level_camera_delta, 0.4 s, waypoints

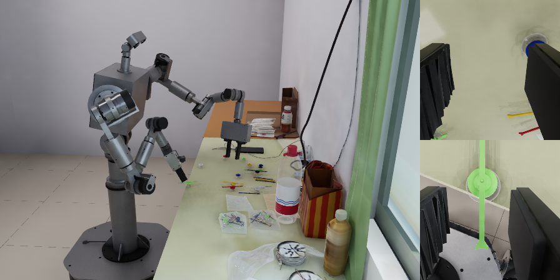R -126 794 1689, 42 90 12, 27 0 -96, 35. L 111 752 1838, -13 97 -22, 86 0 -52, 42. Camera 843, 0 34 94, 100 0 0

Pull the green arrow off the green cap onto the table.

R501514499500499499485 L500500500500500500501
